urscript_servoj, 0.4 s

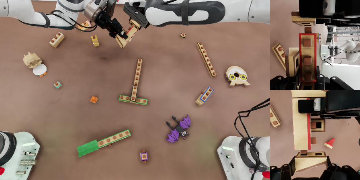R joints 17 44 28 -79 -22 136 -98, 631 -12 185, 22 23 -95, 51 80 31, 64. L joints 0 59 -35 -76 -42 106 33, 537 44 174, -52 -80 -31, -23 -22 95, 32. Camera 5 1 790, 37 -2 -93, 2 -100 3
servoj([0.2934, 0.7683, 0.4823, -1.3798, -0.3788, 2.3737, -1.7081]) # right
rq_move(76) # right
servoj([0.0015, 1.0214, -0.6072, -1.3227, -0.7405, 1.8454, 0.5813]) # left
rq_move(165) # left

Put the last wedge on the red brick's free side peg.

servoj([0.2951, 0.7598, 0.4777, -1.3935, -0.3787, 2.3852, -1.6937]) # right
rq_move(187) # right
servoj([0.0015, 1.0214, -0.6072, -1.3227, -0.7405, 1.8456, 0.5799]) # left
rq_move(255) # left
